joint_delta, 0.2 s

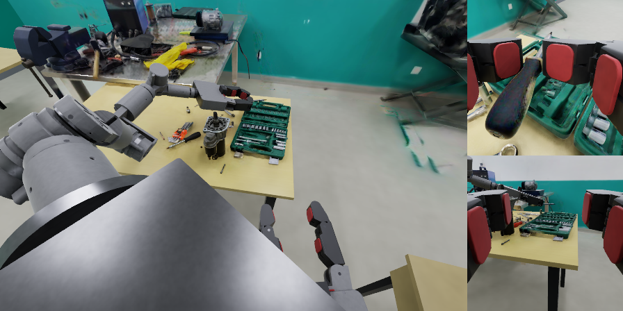R joints 102 -71 -11 108 -86 -51 -85, 380 113 205, 66 75 3, 75 -66 -1, 106. L joints -106 -49 78 -65 -96 54 70, 796 602 109, 85 -40 -34, -43 -90 -4, 2. Torso joints 462. Base. Head 46 48. Camera 118 44 677, 47 48 -75, 71 -70 0

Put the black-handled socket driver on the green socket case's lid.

R500500500500500500500499 L485492513508508490498498 B500500500 E500500
